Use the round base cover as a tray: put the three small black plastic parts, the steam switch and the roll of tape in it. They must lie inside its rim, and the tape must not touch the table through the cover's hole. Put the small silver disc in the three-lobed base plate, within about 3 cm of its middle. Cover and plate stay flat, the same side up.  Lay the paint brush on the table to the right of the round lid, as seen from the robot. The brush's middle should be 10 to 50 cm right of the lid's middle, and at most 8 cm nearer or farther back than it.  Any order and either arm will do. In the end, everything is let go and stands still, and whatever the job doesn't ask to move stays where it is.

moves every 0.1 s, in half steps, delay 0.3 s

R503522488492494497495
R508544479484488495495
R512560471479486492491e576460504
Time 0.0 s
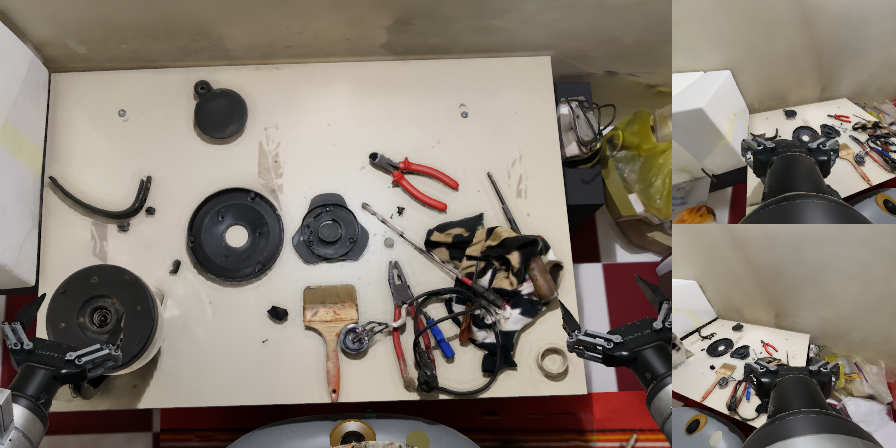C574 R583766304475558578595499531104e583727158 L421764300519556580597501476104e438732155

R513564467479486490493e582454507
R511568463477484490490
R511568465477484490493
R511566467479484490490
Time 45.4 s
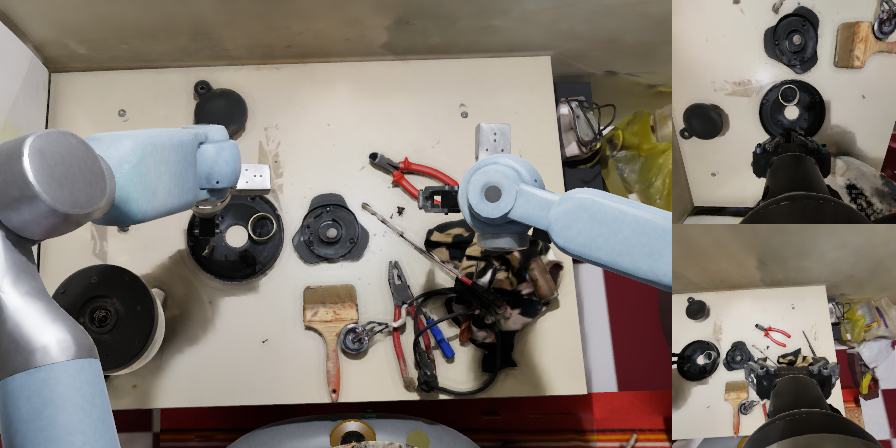C574 R547796340501596526600500497102e623694281 L447830341487599498505499400013e428677305

L502514502
L500510502
L500506502502502500514
L502502502502502500509
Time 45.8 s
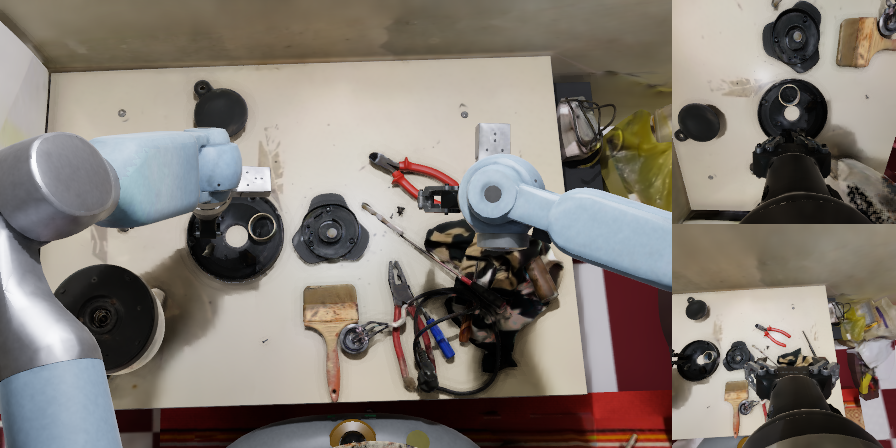C574 R547796340501596526600500497102e623694281 L447832341486599498505499400013e428679305

L500502500500500500507
hold
hold
hold
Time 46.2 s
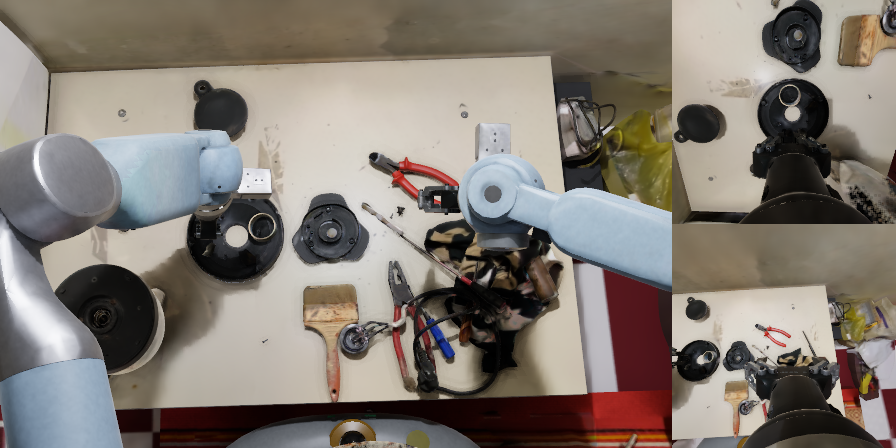C574 R547796340501596526600500497102e623694281 L447833341486599499505500400020e429680305

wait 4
L498462500500498500500
L496422500500496500500
L486424503502480496500
L478452500503468492500
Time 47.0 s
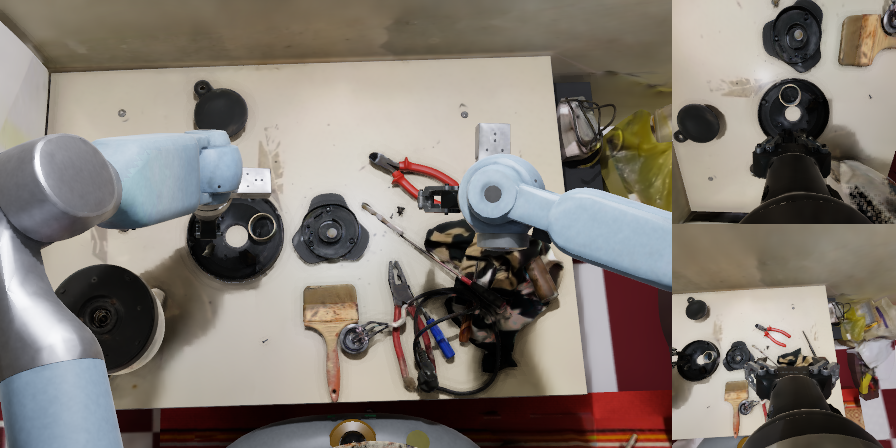C574 R547796340501596526600500497102e623694281 L447831340486599498505499400020e427678305

L466480495501464492500
L470488500503464492500e467486485
L470494502505464492506e475486488
L464496501504464494506
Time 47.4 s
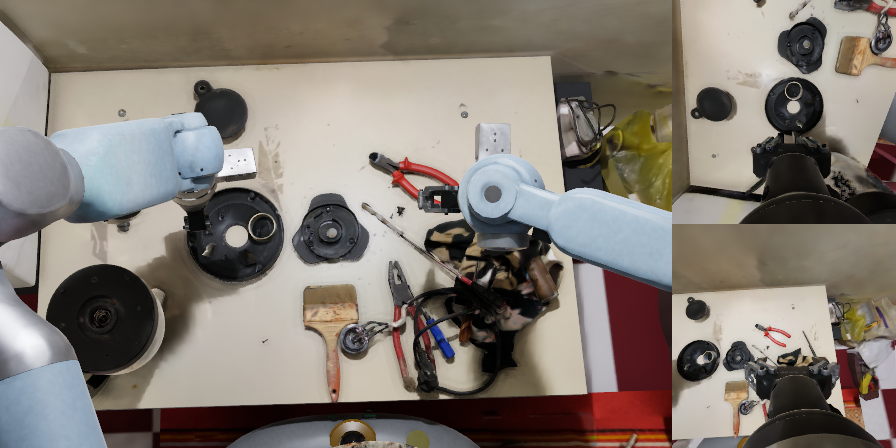C574 R547796340501596526600500497102e623694281 L443821340490599497524499403020e420670302

L462500499502464494506
L466500499503464492500
L468500501505462492500e475490486
L466498499506462495500e483486489
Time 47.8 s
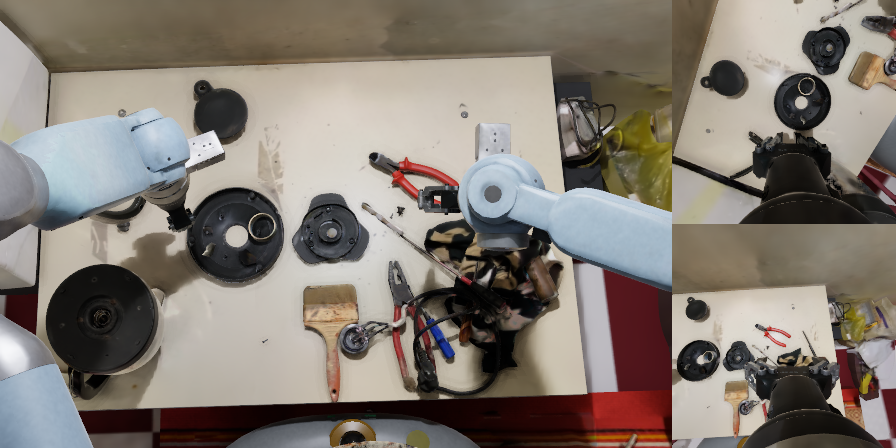C574 R547796340501596526600500497102e623694281 L437820340496600497549499413026e413669299

L462498501506466497500
L464498497506464495500
L466500497506464495506
L470500496506464495506e479492484
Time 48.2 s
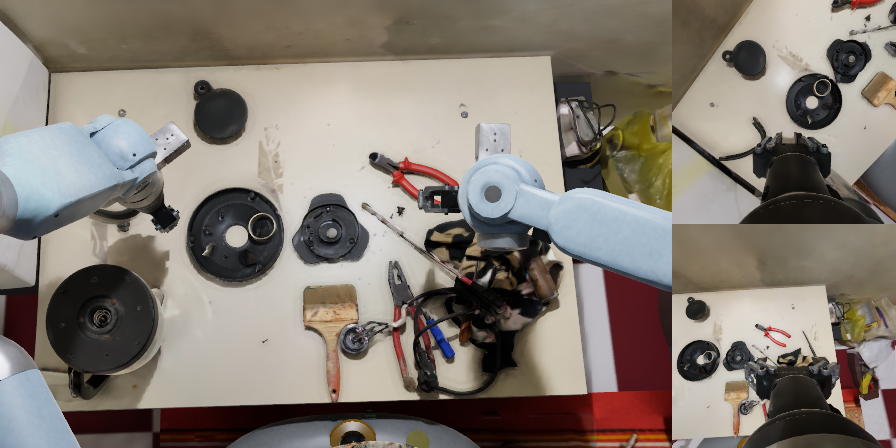C574 R547796340501596526600500497102e623694281 L430820340502600501570499429027e407668295

L472500498506464497506e485490487
L464500497506466498500
L466502497506464497500
L468502495506462497500
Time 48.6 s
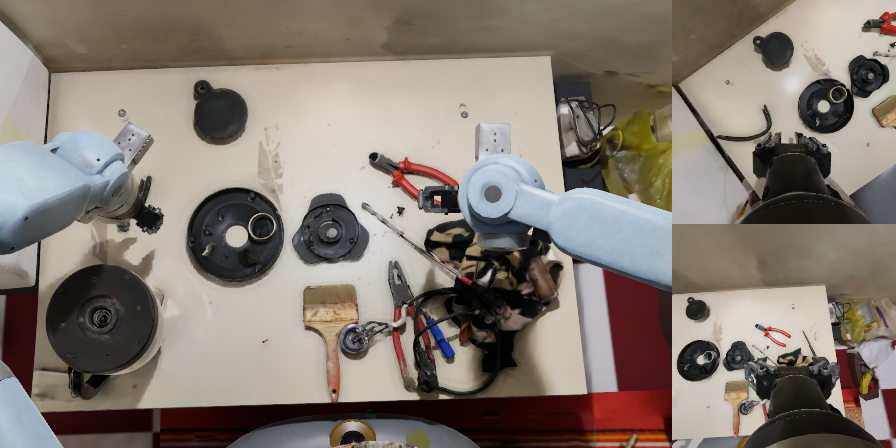C574 R547796340501596526600500497102e623694281 L424820340504600507587500450033e400668290

L472506496508464497505
L474508498506468498505e483506485
L482508495502480498500e495502494
L488508499502488500500
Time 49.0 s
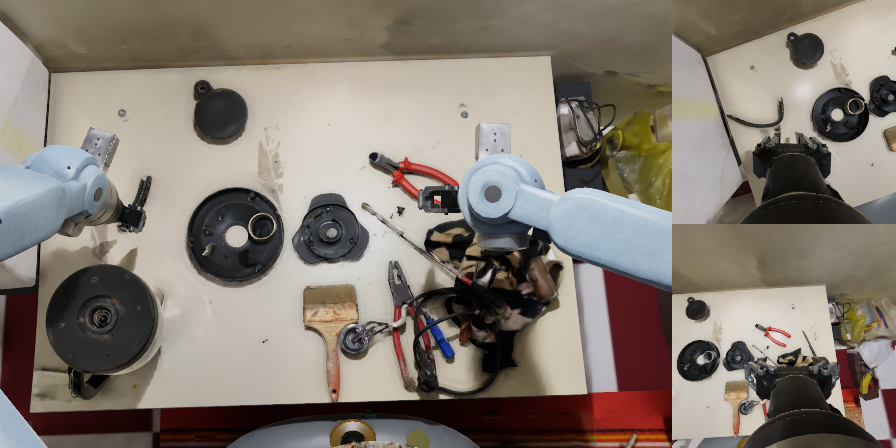C574 R547796340501596526600500497102e623694281 L417821340504599513597500475035e395669287

L488512501504490500500
L488512501502490500500
L490510501502490500500
L492508505502492500500
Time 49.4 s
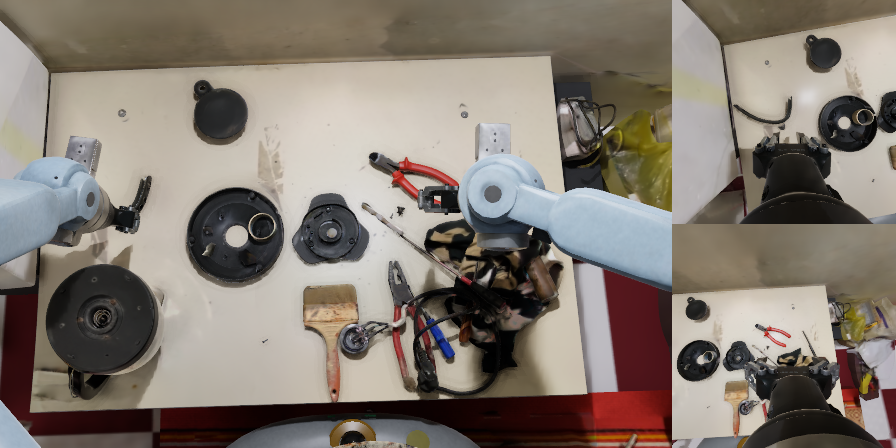C574 R547796340501596526600500497102e623694281 L415823340503599516599500486038e394670285

L492510501502492500500
L490510501502492500500
L494506500
L494502500
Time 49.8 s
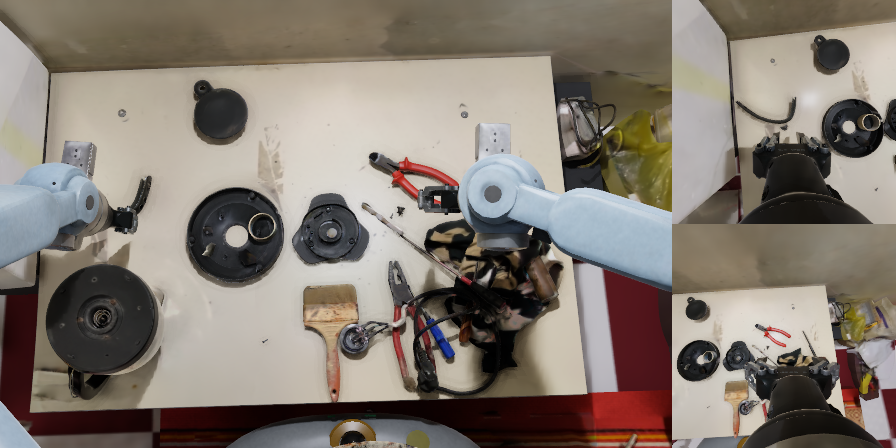C574 R547796340501596526600500497102e623694281 L413825340502599517600499492038e393672285

hold
hold
hold
hold
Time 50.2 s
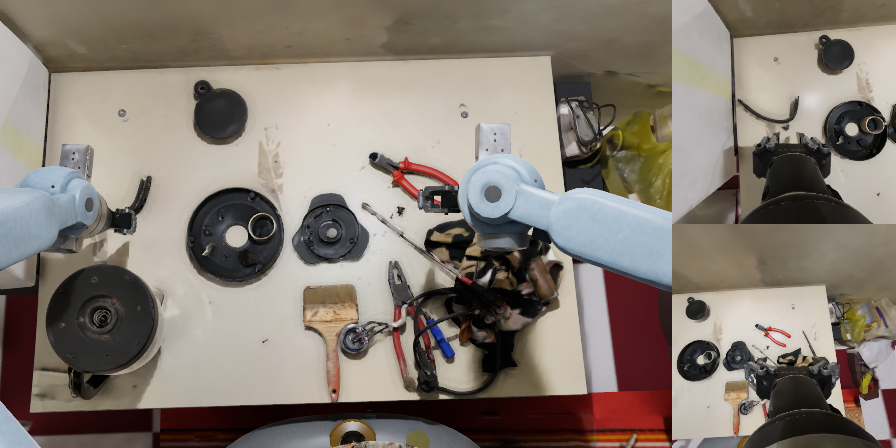C574 R547796340501596526600500497102e623694281 L412826340502598518600499494038e393674285

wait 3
L499518508500488500500
L497538514500476500500
L499544510500484500500
L500538506
L502526504
L504518504
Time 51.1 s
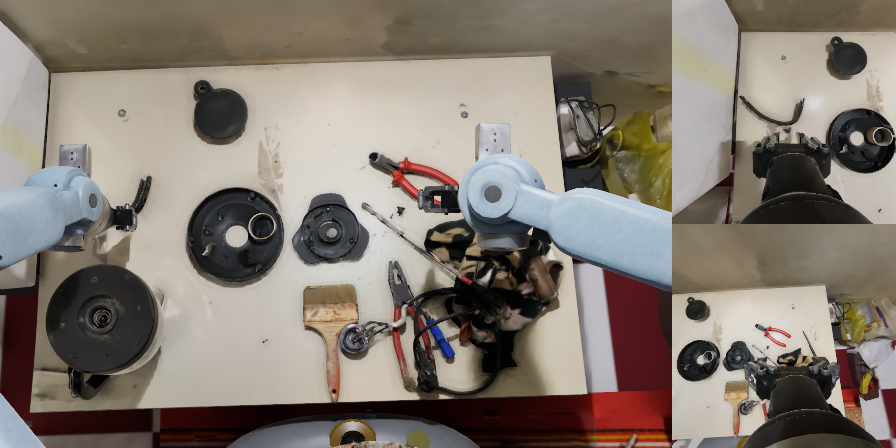C574 R547796340501596526600500497102e623694281 L412831342500598518600500505038e394678286

L506510504500500500462
L506504502500500500462
L504500502500502500473e496506496
L502500500500502500481e494504496
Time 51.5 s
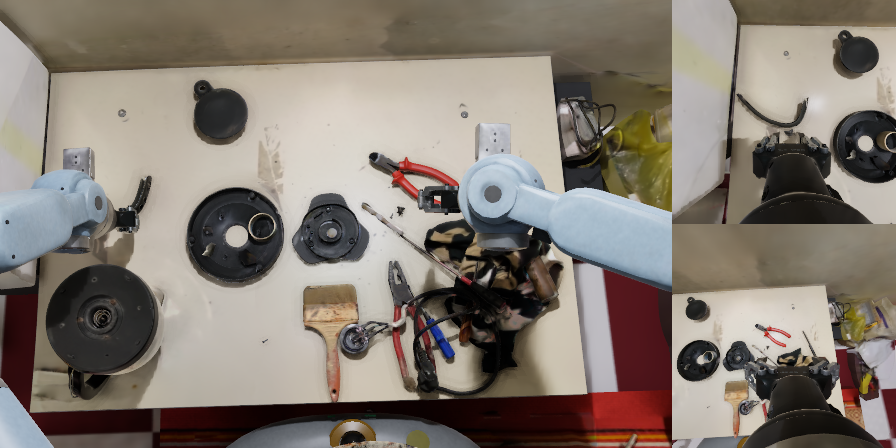C574 R547796340501596526600500497102e623694281 L411835342499598518600500505028e396681287

L502500498500500500481
L502500498500500500481
L502478494
L503458492
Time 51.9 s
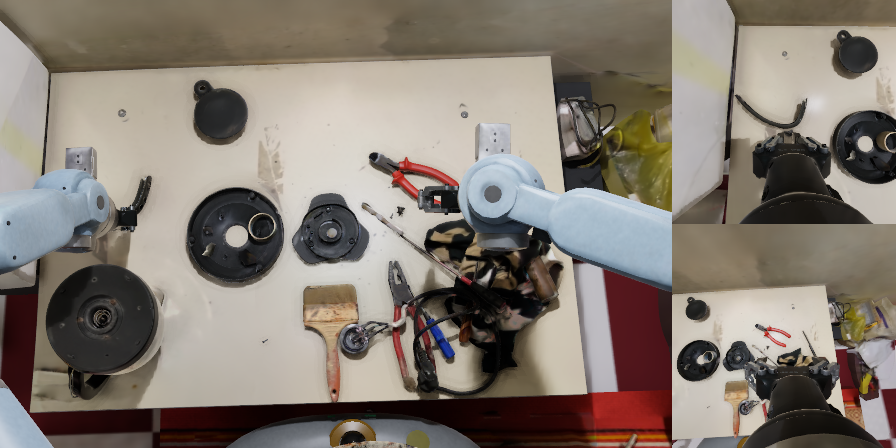C574 R547796340501596526600500497102e623694281 L411835343499598518600500505021e395681287

L501442492
L503436488
L503460492e476478474
L504486496e485498485
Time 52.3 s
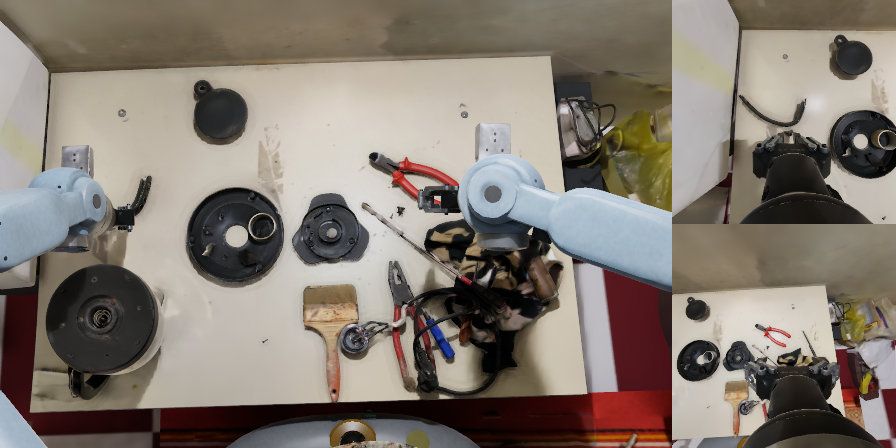C574 R547796340501596526600500497102e623694281 L412828341499598518600500505021e393678285

L504500496
hold
hold
hold
